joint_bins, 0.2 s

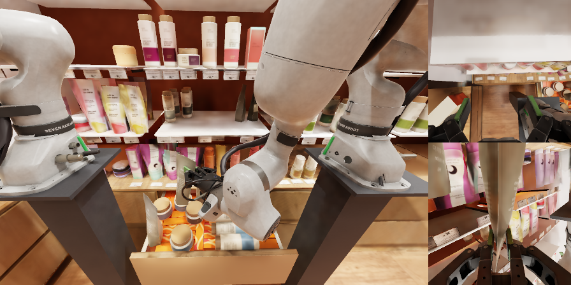R joints 128 62 -14 -117 -98 108 10, 41 75 492, 76 64 -9, -62 77 14, 23. L joints 27 -86 32 -157 15 97 39, 137 683 956, 49 -1 -87, 1 -100 2, 91. Camera -427 -3 851, 89 -3 -46, -2 -100 1

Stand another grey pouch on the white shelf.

127 106 130 114 152 121 128 0 128 128 128 128 128 128 128 255
